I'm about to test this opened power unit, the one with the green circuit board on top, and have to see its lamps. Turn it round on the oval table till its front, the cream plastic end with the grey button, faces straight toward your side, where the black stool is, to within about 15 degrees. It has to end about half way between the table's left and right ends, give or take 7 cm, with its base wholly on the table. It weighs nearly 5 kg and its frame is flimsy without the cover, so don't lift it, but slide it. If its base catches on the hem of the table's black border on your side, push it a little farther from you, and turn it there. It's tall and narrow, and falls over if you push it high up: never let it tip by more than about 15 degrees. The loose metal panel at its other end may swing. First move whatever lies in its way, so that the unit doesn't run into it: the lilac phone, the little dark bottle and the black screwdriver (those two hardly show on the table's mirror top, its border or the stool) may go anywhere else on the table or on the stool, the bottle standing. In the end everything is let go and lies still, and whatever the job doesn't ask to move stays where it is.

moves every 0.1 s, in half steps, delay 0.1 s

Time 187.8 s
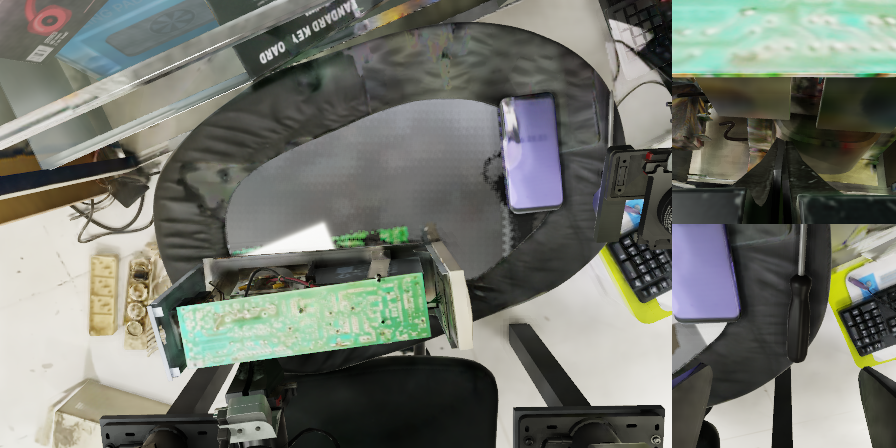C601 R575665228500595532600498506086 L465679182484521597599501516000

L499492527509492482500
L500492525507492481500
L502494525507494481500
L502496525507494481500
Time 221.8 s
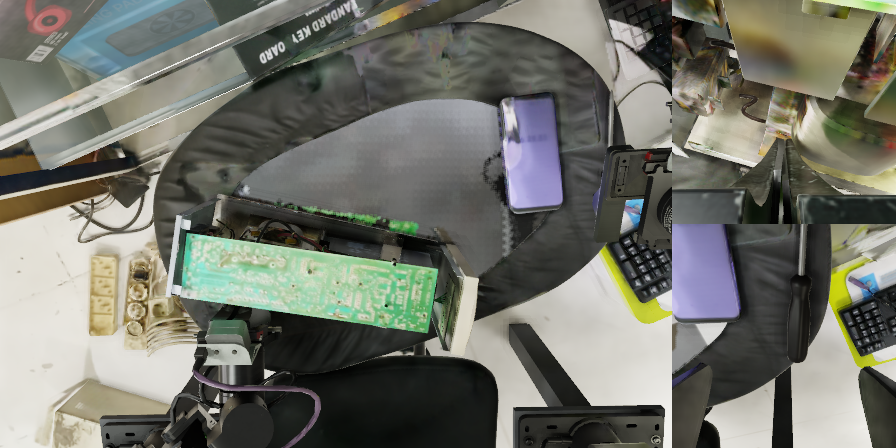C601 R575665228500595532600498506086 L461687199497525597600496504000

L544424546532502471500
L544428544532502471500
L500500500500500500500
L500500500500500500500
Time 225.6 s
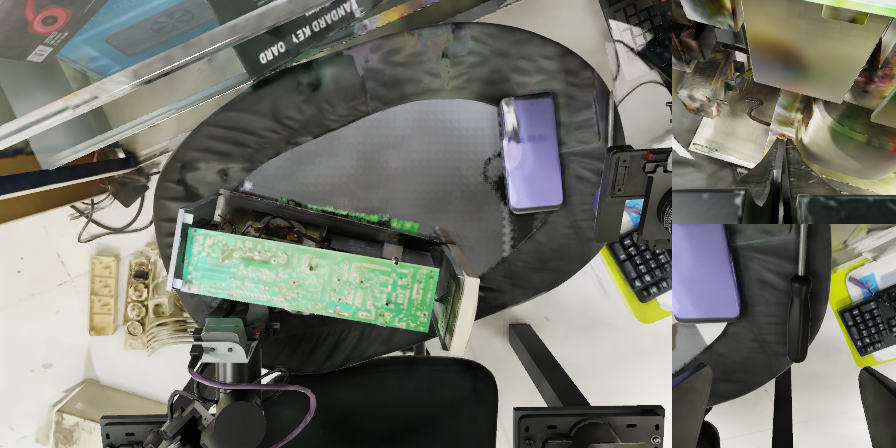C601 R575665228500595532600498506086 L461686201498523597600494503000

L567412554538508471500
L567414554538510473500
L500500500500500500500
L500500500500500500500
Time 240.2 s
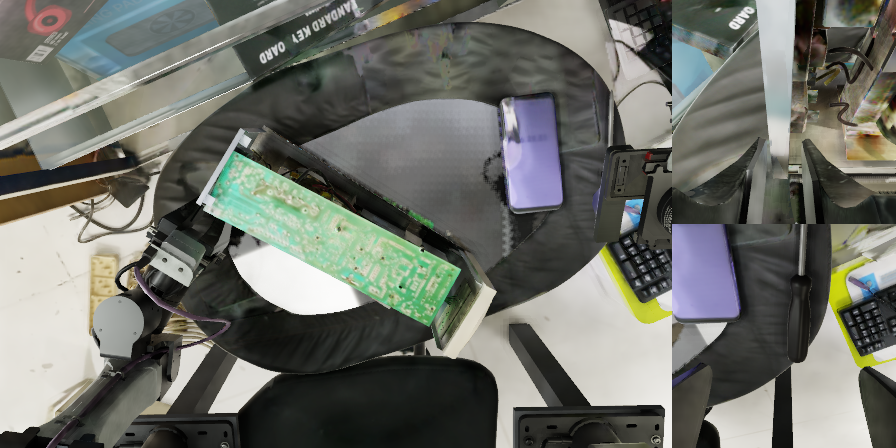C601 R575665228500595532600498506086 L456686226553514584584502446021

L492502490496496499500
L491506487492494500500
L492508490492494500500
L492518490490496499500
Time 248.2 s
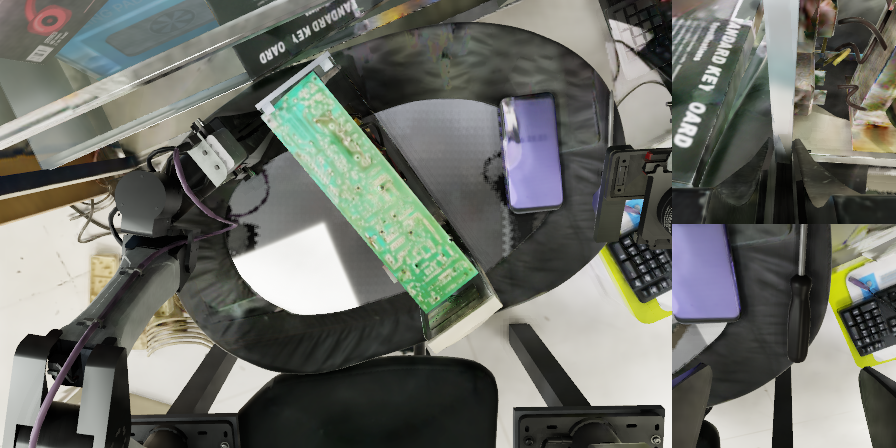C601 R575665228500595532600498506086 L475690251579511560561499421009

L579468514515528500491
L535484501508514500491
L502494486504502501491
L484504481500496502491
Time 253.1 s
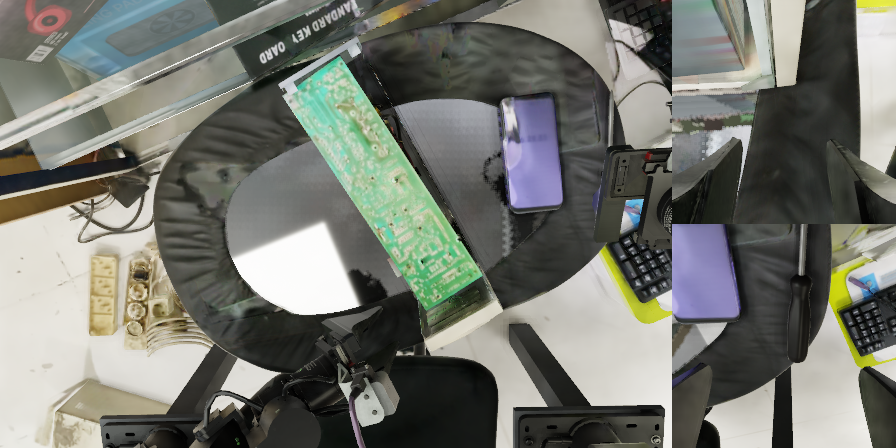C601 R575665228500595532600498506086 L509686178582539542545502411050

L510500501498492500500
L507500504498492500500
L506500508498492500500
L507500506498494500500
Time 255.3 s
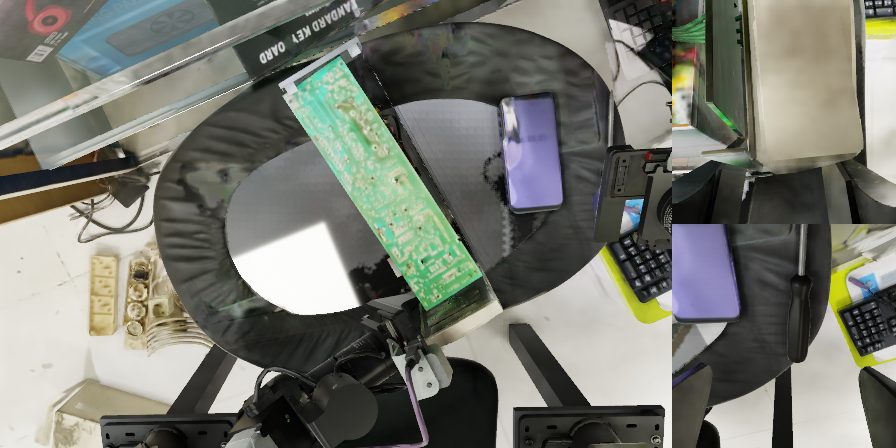C601 R575665228500595532600498506086 L524686186581539543547500412044

L500504500500504502460
L499504498500504502460
L500502500500504500474
L500502498498506500474
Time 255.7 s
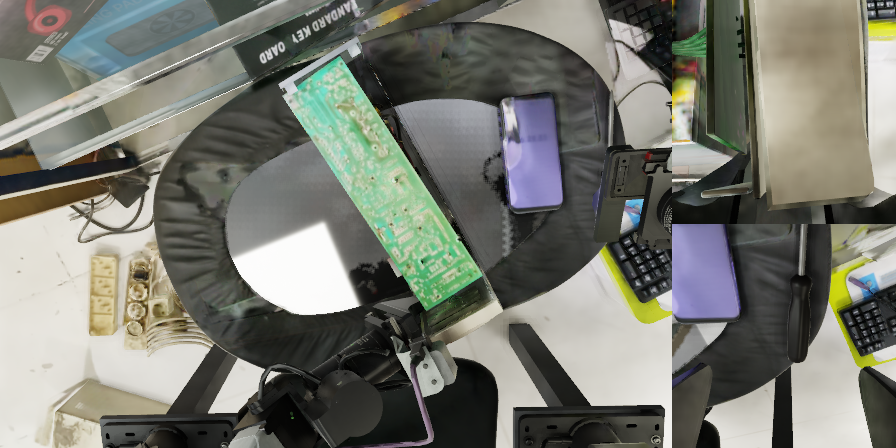C601 R575665228500595532600498506086 L524686187581540543547501412027

L500502498498506500474
L507476504504504491490
L516448510510504484490
L519426515514504477490
L524406519520504470490
L515406514520506472490
L505408512520510472490
L498408508521512472490
L490410506521512472490
L483410504521512472490
L481410503521512472490
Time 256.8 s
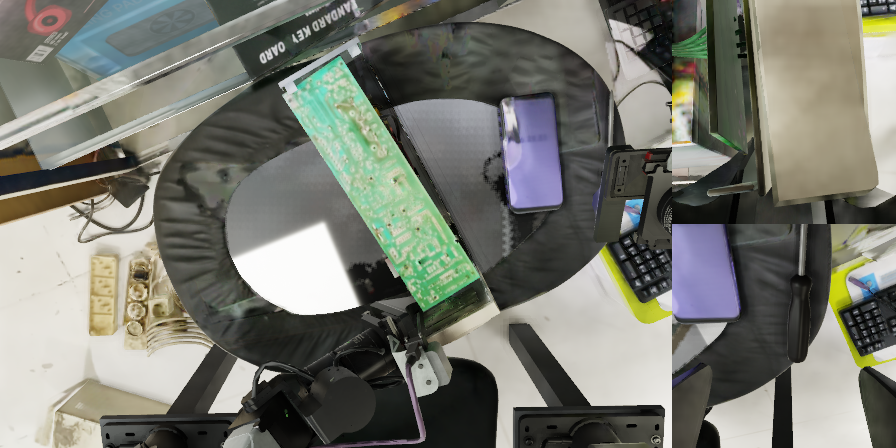C601 R575665228500595532600498506086 L523686186583539539543500410027

L479410503523512473490
L476412504523510475490
L478412505523510475490
L478412505523510475490
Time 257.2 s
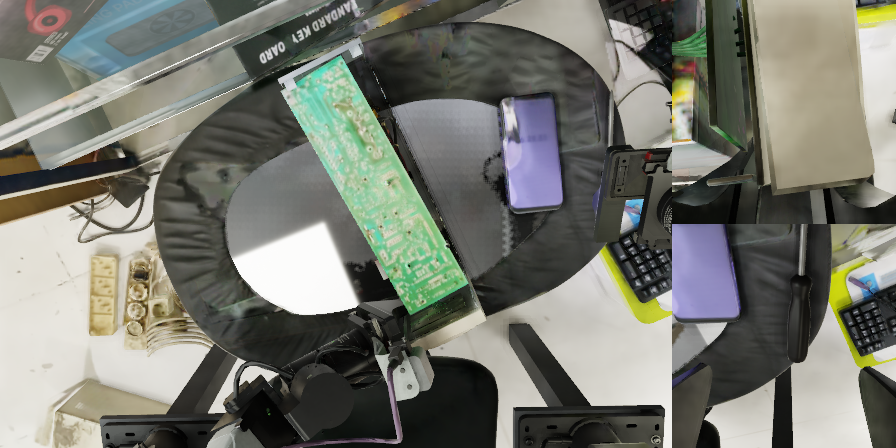C601 R575665228500595532600498506086 L519685185586539534537500407027

L478412507523510475490
L478414507523510475490
L478416507524510477490
L478416507524508477490
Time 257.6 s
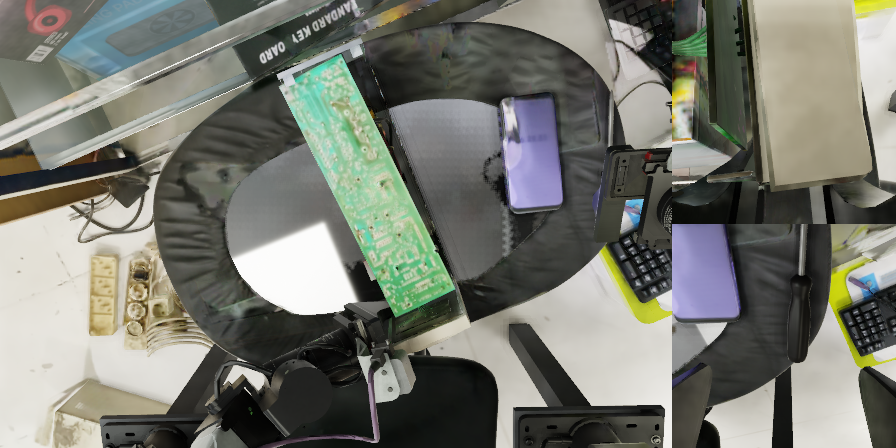C601 R575665228500595532600498506086 L514685184587538530532500405027

L478418507524508477490
L478420507524510477490
L478420507524510477490
L478422507526510480490
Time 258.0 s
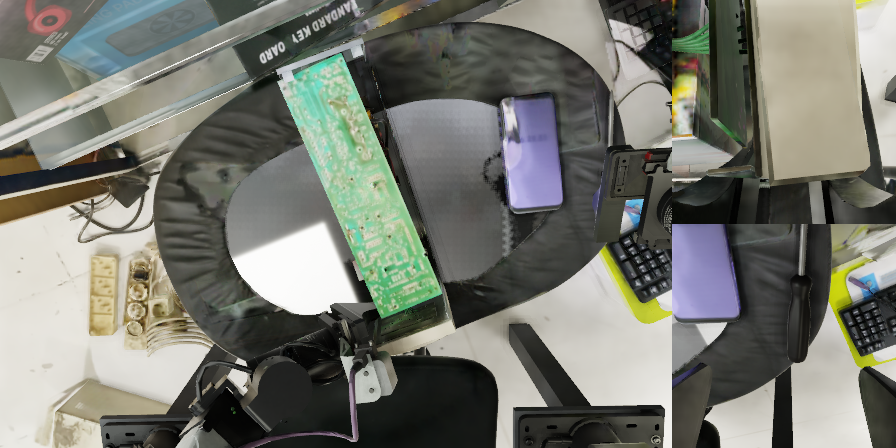C601 R575665228500595532600498506086 L509685183588538527529500404027

L478424507526512480490
L482418508524512477490
L482420508524512477490
L480422507526512480490
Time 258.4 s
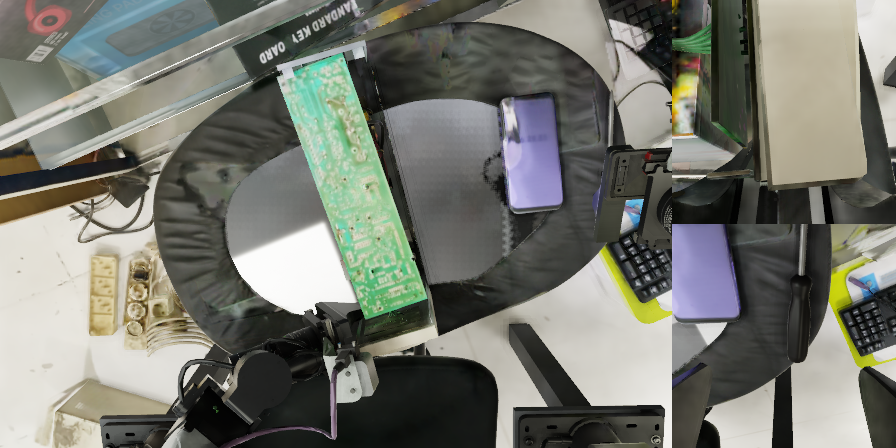C601 R575665228500595532600498506086 L504686182589539523524501403026

L480424507526514480490
L480426507526514480490
L492442500519510484490
L503454495514508487490
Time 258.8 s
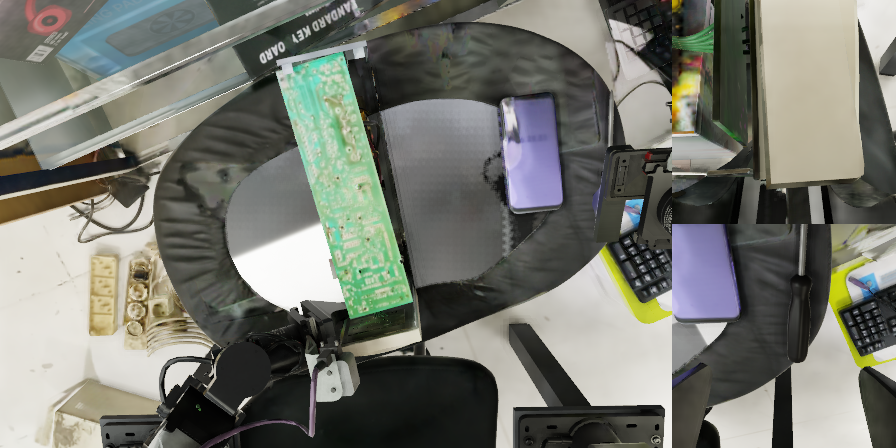C601 R575665228500595532600498506086 L499686182590539519520501402026

L511464490511504488490
L511464490511504488490
L509472488506504491490
L510478486506502493490
L508482484503502495490
L509488482501502496490
L509492480499502498490
L510498476
L508500475496502499490
L508500475
L508500475
L508500475
L508500475
L508500475
L508500475
L508500475
L508500475
L508500475
L508500475
L508500475
L508500475
L508500475
L503500486498502500518
L498500500500500500518
L500500498500500500518
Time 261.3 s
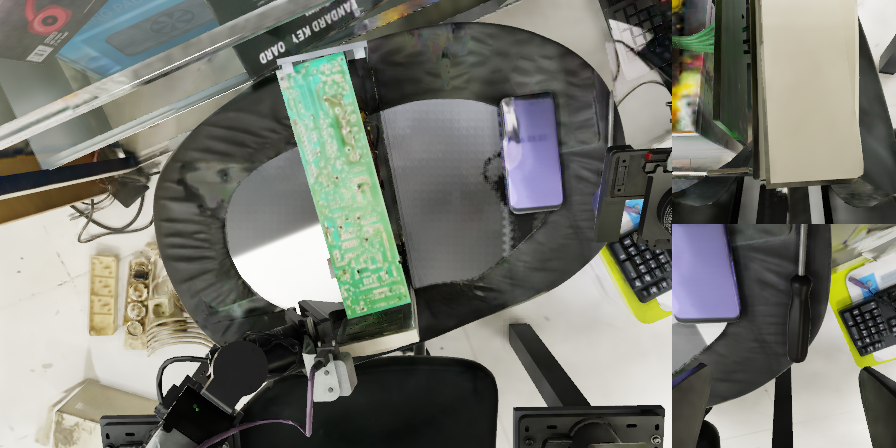C601 R575665228500595532600498506086 L499686182590540519520501402034

hold
hold
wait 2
L473488493
L447474489500498502500
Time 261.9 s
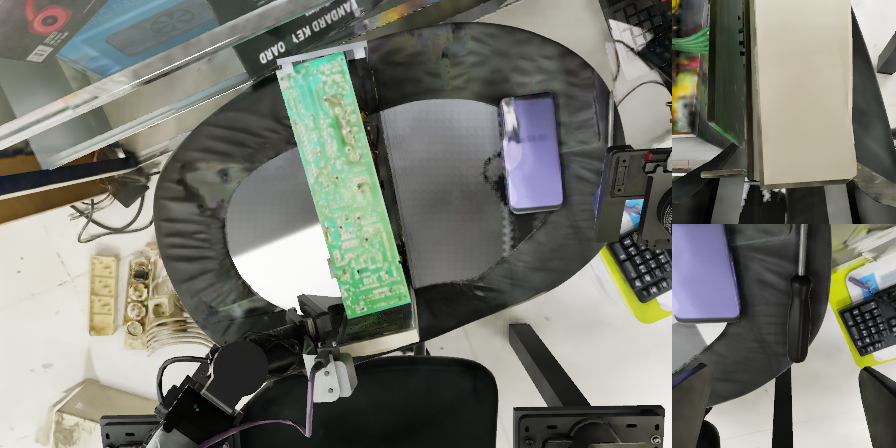C601 R575665228500595532600498506086 L499686182590540518520501402044

L446474486
L438452482498490510500
L434446475489484518500
L426422481485474525500
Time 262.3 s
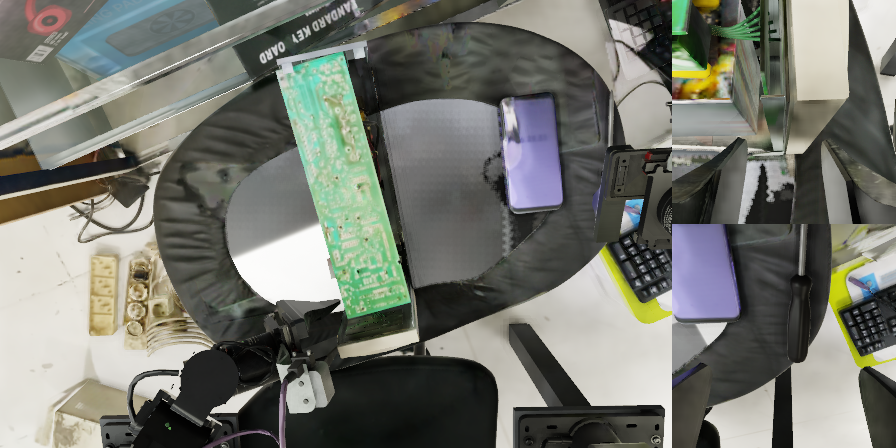C601 R575665228500595532600498506086 L492678182589539521523501403044

L422406497487466528500
L439450495485474527500
L452504486483482525500
L465540483482488520500
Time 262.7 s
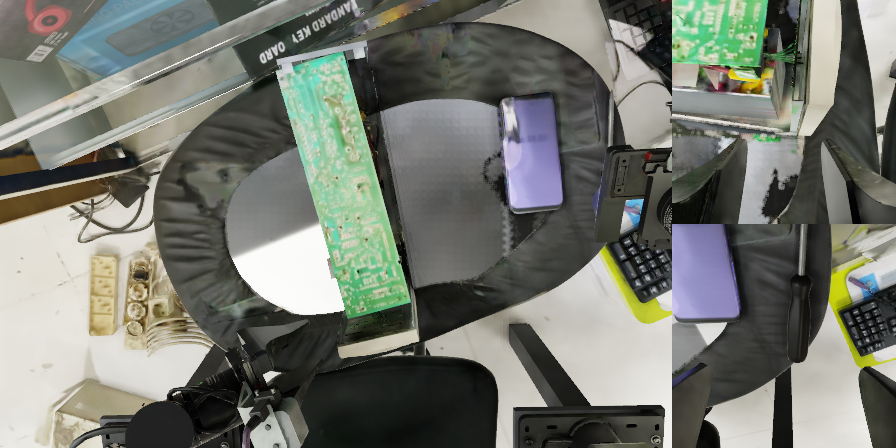C601 R575665228500595532600498506086 L486660182584544531533502406044

L474534489488492514500
L483518496496494509500
L485512500500494506500
L487508501501496504500
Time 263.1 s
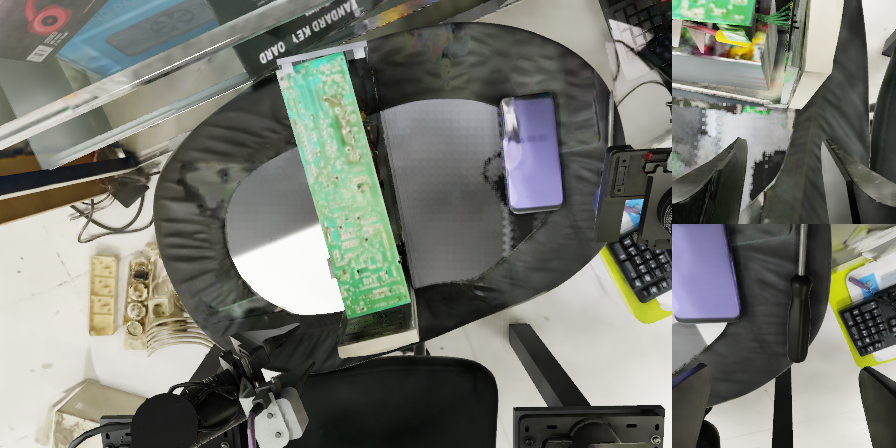C601 R575665228500595532600498506086 L483664180581551530536498407044

L491504502
L496502499
hold
hold
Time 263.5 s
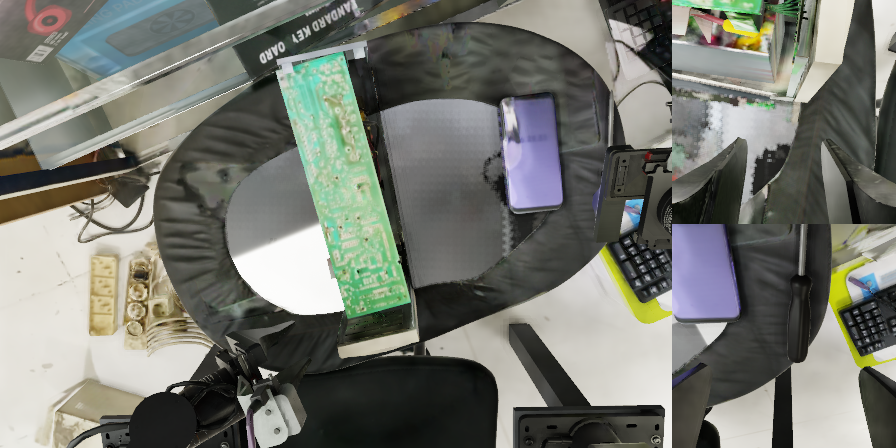C601 R575665228500595532600498506086 L482664181579552531538499407044

hold
hold
hold
hold
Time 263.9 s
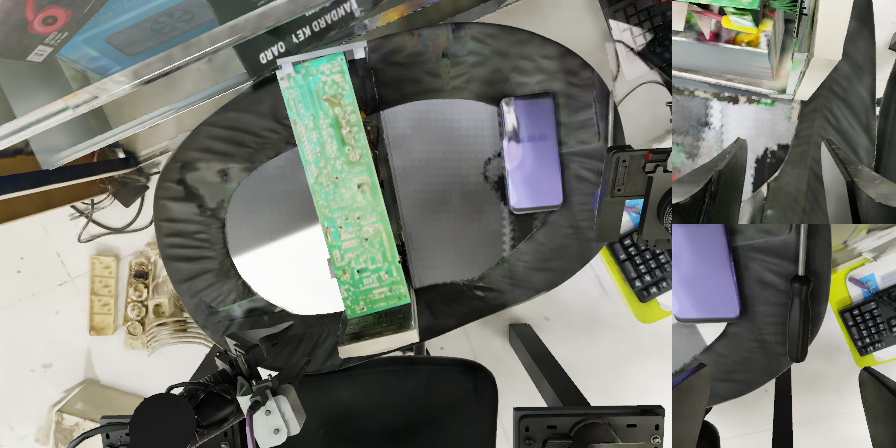C601 R575665228500595532600498506086 L481665180579552531538499407044

hold
hold
hold
hold
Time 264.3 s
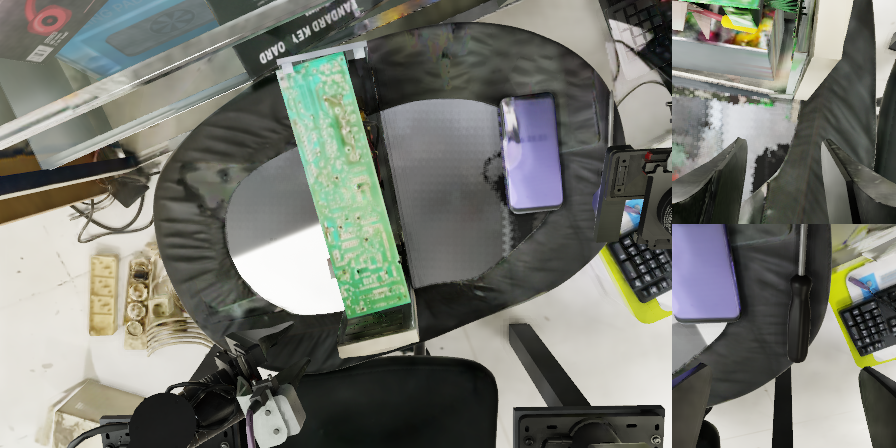C601 R575665228500595532600498506086 L481665180579552531538499407044

hold
hold
hold
hold
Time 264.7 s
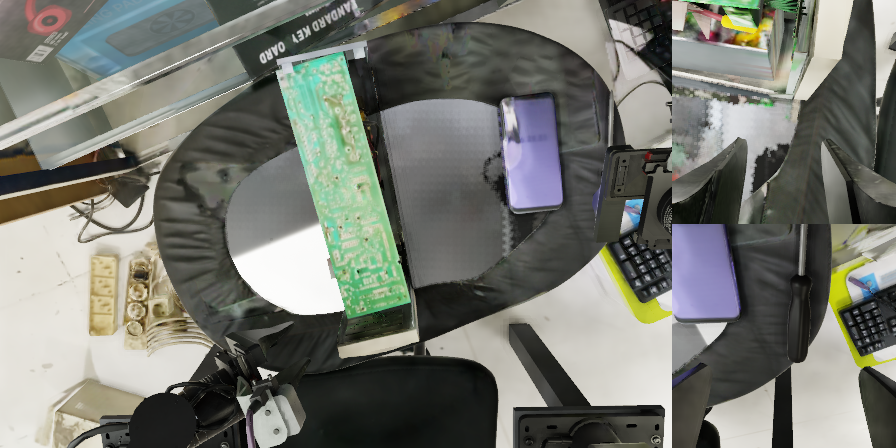C601 R575665228500595532600498506086 L481665180579552531538499407044

hold
hold
hold
hold
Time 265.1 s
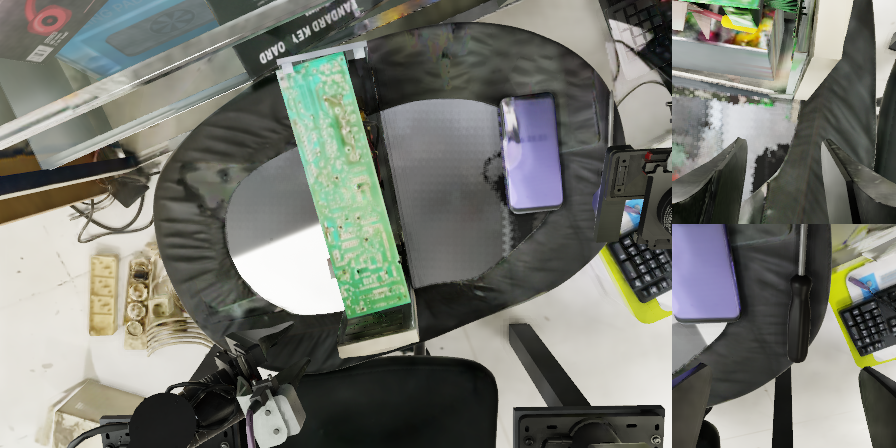C601 R575665228500595532600498506086 L481665180579552531538499407044

done
